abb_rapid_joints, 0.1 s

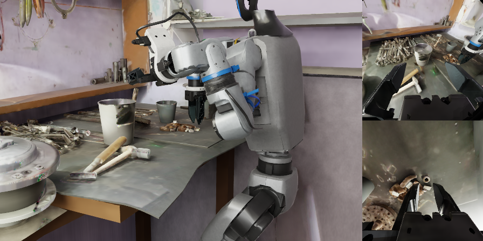R joints -93 -30 75 4 -41 -78 50, 214 -30 34, 0 0 -100, -89 45 0, 28. L joints 15 44 91 -45 -38 82 -77, 166 269 191, 88 -39 -27, -39 -92 7, 82. Camera -367 951 272, 53 -82 -21, -84 -54 -1
T_ROB_R: MoveAbsJ [-92.7,-30.2,74.8,3.6,-40.9,-78.5,50.1], vmax, fine, tool0;
T_ROB_R: g_MoveTo 28.5;
T_ROB_L: MoveAbsJ [15.3,44.4,91.4,-45.4,-38.0,81.6,-77.3], vmax, fine, tool0;
T_ROB_L: g_MoveTo 81.6;

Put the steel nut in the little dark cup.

T_ROB_R: MoveAbsJ [-91.5,-29.6,74.1,4.1,-42.3,-79.1,49.6], vmax, fine, tool0;
T_ROB_R: g_MoveTo 27.9;
T_ROB_L: g_MoveTo 81.8;
